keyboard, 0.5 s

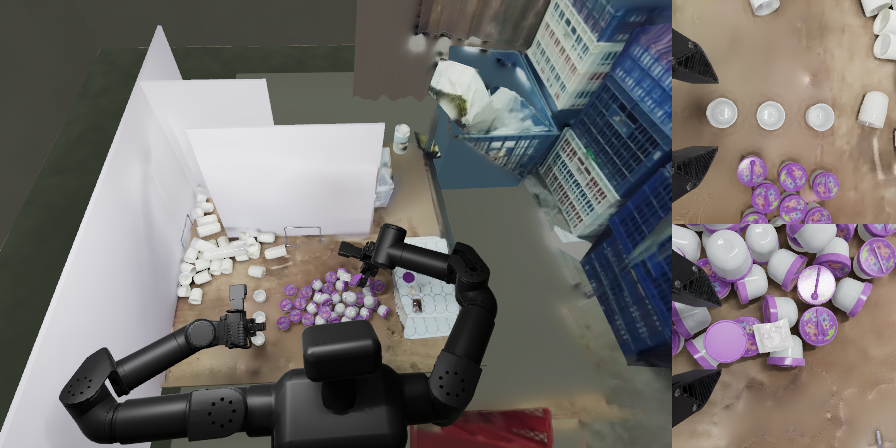R 100 1329 605, -18 98 8, 28 -3 96, 59. L -276 1249 381, -2 95 31, 99 -1 11, 59. Camera 1417, 0 85 53, 100 0 0

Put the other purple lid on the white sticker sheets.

R> a5 w1 q1
